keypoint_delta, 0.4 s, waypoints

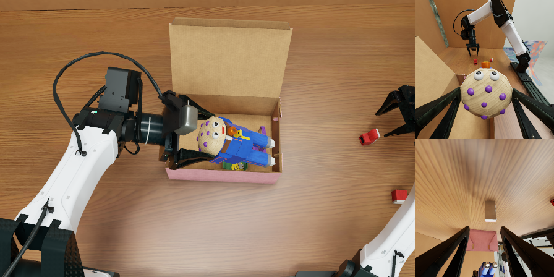R 420 826 346, -49 87 -10, 22 1 -98, 50. L 4 679 258, 96 28 -2, -1 -4 -100, 77. Camera 902, 0 94 35, 100 0 0

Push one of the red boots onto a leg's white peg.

R506504499499501501500499492 L500500500500501541500498460
